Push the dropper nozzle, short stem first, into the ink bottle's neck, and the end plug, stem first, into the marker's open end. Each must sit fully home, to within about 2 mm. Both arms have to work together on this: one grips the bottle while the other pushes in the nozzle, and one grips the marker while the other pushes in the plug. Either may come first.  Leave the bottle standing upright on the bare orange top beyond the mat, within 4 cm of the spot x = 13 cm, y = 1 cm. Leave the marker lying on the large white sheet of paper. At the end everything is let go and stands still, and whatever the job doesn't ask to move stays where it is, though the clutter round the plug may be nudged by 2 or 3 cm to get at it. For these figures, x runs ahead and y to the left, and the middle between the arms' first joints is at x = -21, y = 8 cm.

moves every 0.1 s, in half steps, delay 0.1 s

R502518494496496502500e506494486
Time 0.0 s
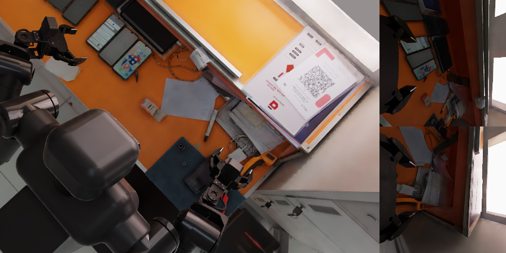C579 R546780281551558564579500438108e475773186 L414784380575561527535498406107e352760285

R505568478486486508500e522478453
R510622446474476513500e541456415
R515654410465472519500e556434396
R518654387463470521500e563422400
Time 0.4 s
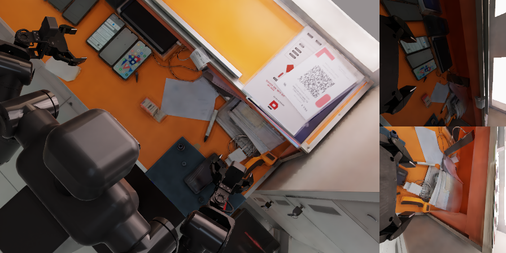C579 R547796275538568563586499449108e481768177 L414784380575561527535498406107e352760285

R516624386467474517500e559426422
R515578414476484509500e540448451
R507532460488494504500e517476481
R502506490
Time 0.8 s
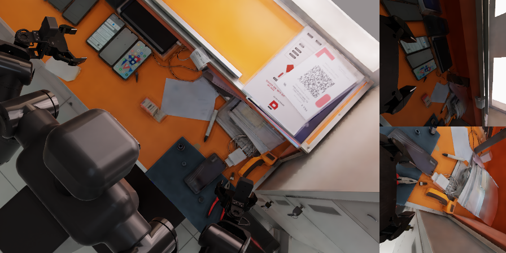C579 R549817257521582554593500463108e490756163 L414784380575561527535498406107e352760285

hold
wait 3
R498502502506498498500
R496506506510496496500
R492512502510496498500
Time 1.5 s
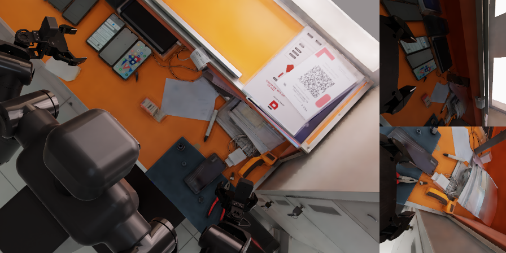C579 R550817258522580556593500464108e490755162 L414784380575561527535498406107e352760285

R488512504510496498500
R488512506510494498500
R486514506510494498500
R488514506510494498500
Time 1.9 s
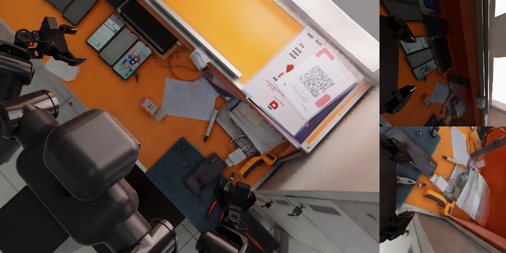C579 R548818259522575563595500468108e487753160 L414784380575561527535498406107e352760285

R486512506510496498500
R490510504508496498477
R490510504506496498477
R492508502506496498460
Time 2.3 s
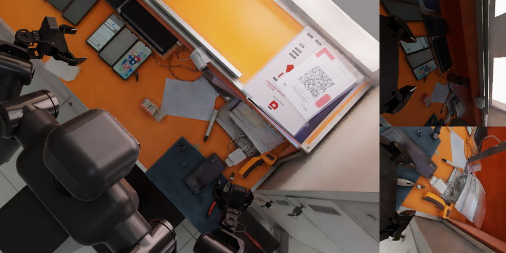C579 R547819260521570568596500471097e484752159 L414784380575561527535498406107e352760285

R490508504506498500472
R492508502506498500460
R492508504506496498471
R494510504506496498462
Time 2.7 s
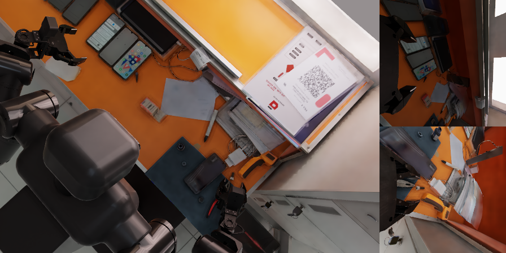C579 R546820261521566572596500473051e483752159 L414784380575561527535498406107e352760285

R492510508506498500475
R496512510502500500485
R500510512
R502510510
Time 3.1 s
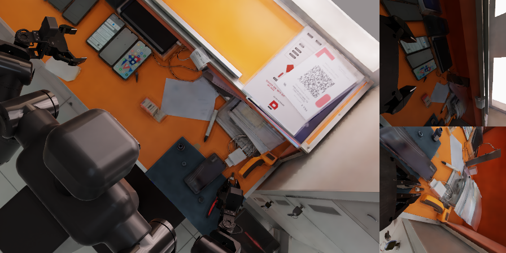C579 R545822262520564574596500474020e482753160 L414784380575561527535498406107e352760285

R502510510
R502512510
R500508508
R500508504
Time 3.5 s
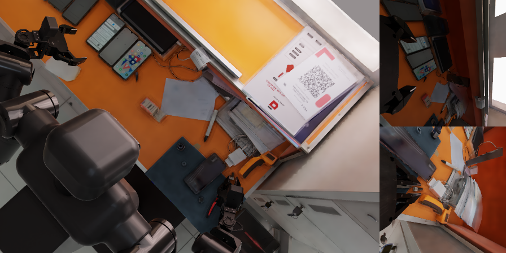C579 R546823264520564574596500474020e483755161 L414784380575561527535498406107e352760285

R498508502
R498510500
R498510500
R498512498
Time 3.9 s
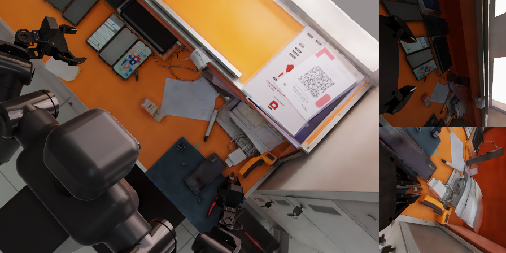C579 R546824264521564574596500474020e484755162 L414784380575561527535498406107e352760285

R498514498
R496516496
R496516494
R496516494
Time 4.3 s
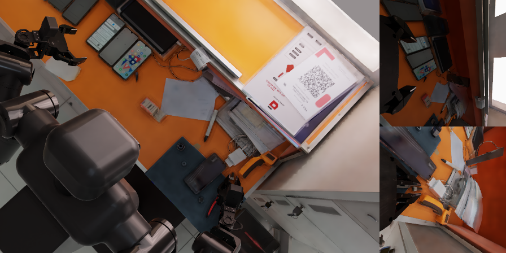C579 R546825265521563575596499474020e484756162 L414784380575561527535498406107e352760285

R500500500500500500500
hold
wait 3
L510504494498498500500
L520506489498496500500
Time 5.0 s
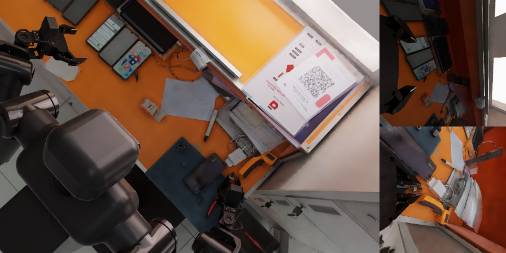C579 R546825265521563575596499474020e483756162 L414785380575561527536498407107e352760284

L527506483498496500500
L527506483498496502500e488488494
L527508483498496502500e484484497
L525510481496496502500
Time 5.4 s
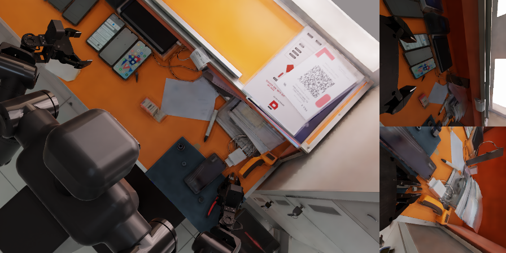C579 R546825265521563575596499474020e483756162 L419786378573561529539497408107e353760283

L527510481
L525504485498498500500
L522504487498496500500e488488502
L525506485498494500500e484486503
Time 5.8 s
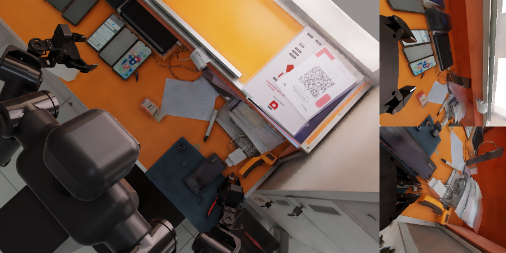C579 R546825265521563575596499474020e483756162 L423787375572562530542495409107e352759282

L523510481496496504500
L527510479
L529506483498498500500
L529506483498494500500
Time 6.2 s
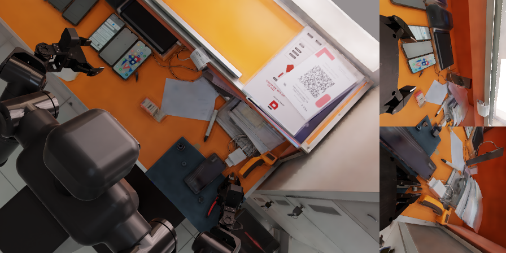C579 R546825265521563575596499474020e483756162 L428789372570564531545494411107e351758282

L529506483498494500500e496498506
L525504485e486490510
L519508485498498502500
L523508485496496502500
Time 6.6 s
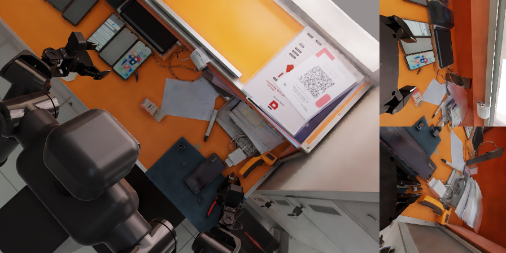C579 R546825265521563575596499474020e483756162 L432790369569564533548493413107e351758283

L529506483
L529504483498496500500e500502508
L527506483498494500500e498502510
L525508483498496502500
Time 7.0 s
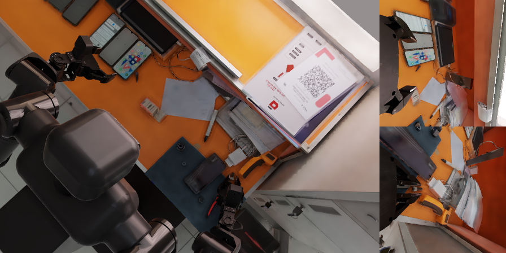C579 R546825265521563575596499474020e483756162 L437792367567565535552492415107e352760283

L527508481496498502500
L525504485
L524502487498496500500
L525506485498494500500e504504508
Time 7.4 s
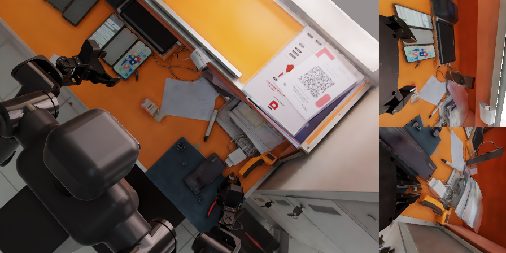C579 R546825265521563575596499474020e483756162 L441794364565567535554491416107e354762284

L531504483498496500500e500504512
L525508485498496502500
L527508483
L529506481496496500500e510508508
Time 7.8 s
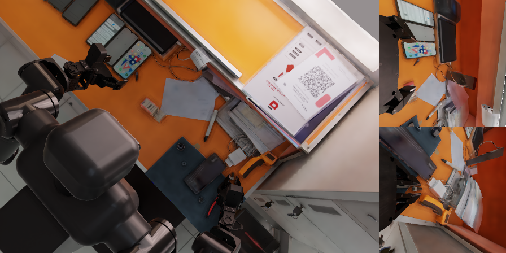C579 R546825265521563575596499474020e483756162 L446795361563568537557490419107e356763286

L527506483496496500500e508508512
L520506491498496500500
L520508487
L525508483498496502500e508508510
